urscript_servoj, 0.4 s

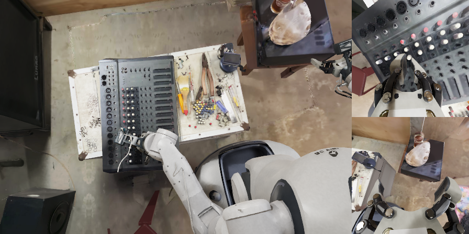R joints -100 -77 94 -127 -77 -4 64, 457 -247 237, 82 11 -57, 14 -99 2, 126. L joints 104 -80 -109 -96 80 38 -62, 295 533 52, 20 48 -85, 85 -53 -10, 8. Camera 210 382 1275, 12 -3 -99, -21 -98 0
servoj([-1.7410, -1.3468, 1.6394, -2.2181, -1.3449, -0.0611, 1.1187]) # right
rq_move(0) # right
servoj([1.8122, -1.4047, -1.9080, -1.6711, 1.3942, 0.6578, -1.0848]) # left
rq_move(239) # left

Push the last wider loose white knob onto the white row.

servoj([1.8061, -1.4125, -1.9094, -1.6458, 1.3847, 0.6506, -1.0573]) # left
rq_move(255) # left
